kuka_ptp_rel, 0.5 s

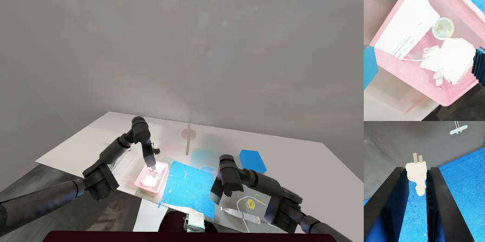R joints 138 -91 24 98 50 -118 27, 241 -173 59, -6 -7 -100, -81 59 1, 14. L joints -130 -96 140 -94 -31 123 5, 374 189 146, 0 1 -100, -92 -40 0, 74. Torso joints 194. Base. Camera 56 1 701, 78 2 -62, 1 -100 -2

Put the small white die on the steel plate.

R: PTP_REL {A1 5.80, A2 12.43, A3 -4.15, A4 2.96, A5 5.10, A6 7.58, A7 -38.29}
R: GRIP(0.0)
